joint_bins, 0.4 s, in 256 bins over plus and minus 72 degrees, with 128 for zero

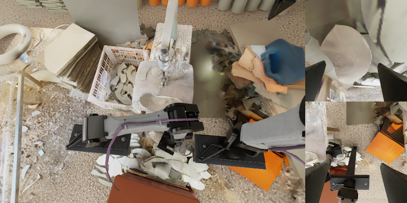R joints -12 86 111 -88 -6 -9, 272 -274 816, 46 2 -89, -2 -100 -3, 85. L joints -75 189 89 3 3 36, 73 2 93, -8 10 -99, -93 35 11, 85. Camera -75 0 1073, 38 9 -92, 9 -99 -5

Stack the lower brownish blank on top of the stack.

128 128 128 128 128 128 252 128 128 128 128 128 128 229
